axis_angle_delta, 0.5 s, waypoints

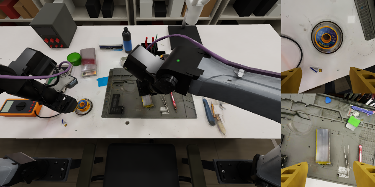R 301 -40 151, 49 6 -87, 22 -97 6, 61. L 239 303 117, 15 -6 -99, -42 -91 -1, 63. Camera 61 -3 542, 46 2 -89, 1 -100 -1

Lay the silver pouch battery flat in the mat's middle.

right position: 0.0 0.2 2.6; rotation: 0.84 -0.54 -0.05 3.2; gripper: 6.2
left position: 0.1 0.0 0.0; rotation: 0.80 0.58 -0.13 0.6
